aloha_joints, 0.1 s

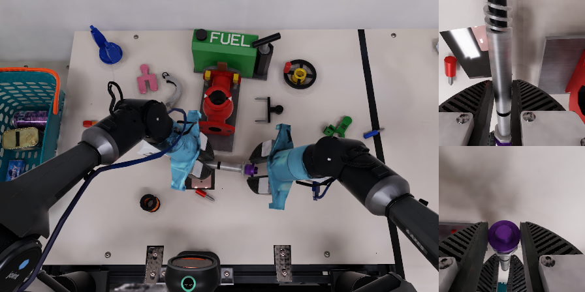R joints 22 87 -44 33 38 96, 244 -87 55, 12 42 -90, -99 13 -8, 31. L joints -32 106 -67 -28 51 -94, 263 17 41, -8 -37 -92, 98 -18 -1, 18. Camera 106 -15 709, 28 1 -96, 0 -100 -1
[-0.566, 1.858, -1.168, -0.488, 0.888, -1.635, 0.19, 0.387, 1.526, -0.768, 0.573, 0.671, 1.678, 0.33]

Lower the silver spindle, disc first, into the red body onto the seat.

[-0.556, 1.852, -1.161, -0.501, 0.889, -1.617, 0.00, 0.388, 1.526, -0.770, 0.598, 0.669, 1.653, 0.00]
